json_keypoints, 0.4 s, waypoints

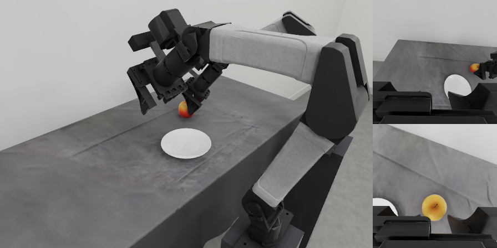R 467 -76 44, 56 21 -80, 36 -93 0, 74. L 340 245 235, 75 -2 -67, -2 -100 1, 74. Camera -105 647 557, 55 -64 -54, -76 -65 0
{"right": {"points": [399.5, -101.2, 139.3, 450.3, -31.6, 43.5, 483.9, -119.4, 43.7]}, "left": {"points": [250.5, 247.6, 314.6, 339.2, 198.1, 235.3, 340.7, 292.1, 234.0]}}

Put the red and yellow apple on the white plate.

{"right": {"points": [419.8, -93.3, 131.6, 473.2, -23.0, 37.7, 506.7, -110.8, 38.1]}, "left": {"points": [250.5, 247.6, 314.5, 339.1, 198.1, 235.2, 340.6, 292.1, 233.9]}}
